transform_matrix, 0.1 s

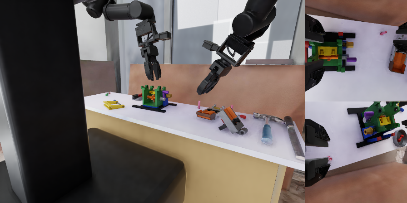R 373 -234 91, 12 55 -83, 98 -22 -1, 24. L 310 -4 147, 0 -24 -97, -100 -7 2, 40. Camera -368 -459 231, 80 55 -25, 57 -82 0
right matrix: 0.185 0.975 0.119 0.373 0.806 -0.220 0.550 -0.234 0.562 -0.006 -0.827 0.091; gripper: 0.024
left matrix: 0.068 -0.998 0.001 0.310 -0.969 -0.067 -0.240 -0.004 0.239 0.015 -0.971 0.147; gripper: 0.040

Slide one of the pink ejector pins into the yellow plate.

right matrix: 0.189 0.975 0.116 0.383 0.824 -0.221 0.521 -0.241 0.534 -0.003 -0.846 0.090; gripper: 0.025
left matrix: 0.067 -0.998 0.001 0.310 -0.969 -0.066 -0.239 -0.004 0.238 0.015 -0.971 0.147; gripper: 0.041
